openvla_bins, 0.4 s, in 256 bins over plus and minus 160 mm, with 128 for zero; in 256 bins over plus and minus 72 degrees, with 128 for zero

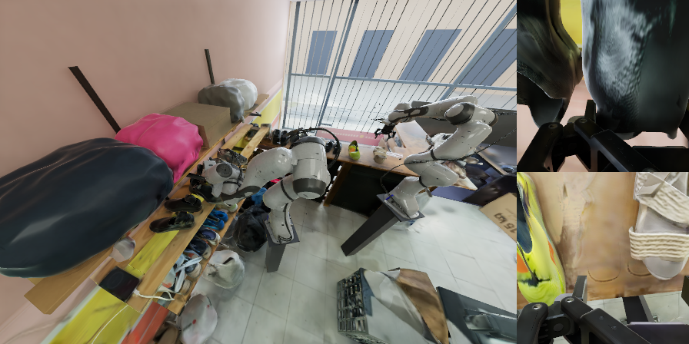R 1188 -314 1425, 0 73 69, 87 34 -36, 89. L -361 63 900, -63 21 75, -43 71 -56, 77. Camera 968, 0 -73 -69

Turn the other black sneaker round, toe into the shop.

128 128 128 128 128 128 255 128 128 128 128 128 128 112
